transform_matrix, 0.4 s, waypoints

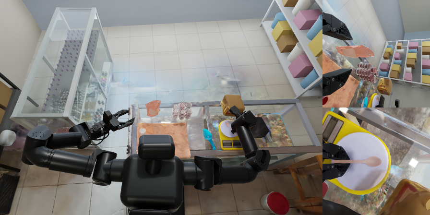R 382 -557 51, 3 2 -100, 54 -84 0, 7. L 383 180 253, 63 -68 -37, -74 -68 0, 66. Camera -146 -36 1357, 47 2 -88, 5 -100 1
right matrix: 0.843 0.537 0.032 0.382 0.537 -0.843 0.019 -0.557 0.038 0.001 -0.999 0.051; gripper: 0.007
left matrix: 0.254 -0.735 0.629 0.383 -0.274 -0.678 -0.682 0.180 0.928 0.001 -0.373 0.253; gripper: 0.066

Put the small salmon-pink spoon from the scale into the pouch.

right matrix: 0.843 0.537 0.034 0.381 0.537 -0.843 0.019 -0.557 0.038 0.002 -0.999 0.056; gripper: 0.000
left matrix: 0.255 -0.734 0.629 0.383 -0.274 -0.679 -0.681 0.181 0.927 0.001 -0.375 0.253; gripper: 0.067
